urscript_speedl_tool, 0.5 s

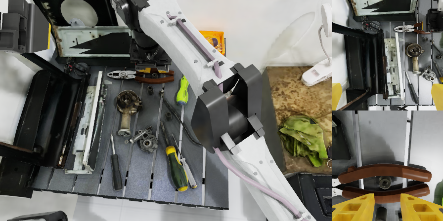R -55 508 389, 1 99 15, 100 0 -8, 25. L -244 245 251, 6 89 46, 99 -2 -11, 94. Camera 555, -4 89 46, 100 5 0

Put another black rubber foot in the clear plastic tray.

speedl(in_tool([0.000, -0.004, 0.034, -0.01, 0.02, -0.04]), a=5) # right
rq_move(188) # right
speedl(in_tool([0.000, 0.000, 0.000, 0.00, 0.00, 0.00]), a=5) # left
rq_move(0) # left
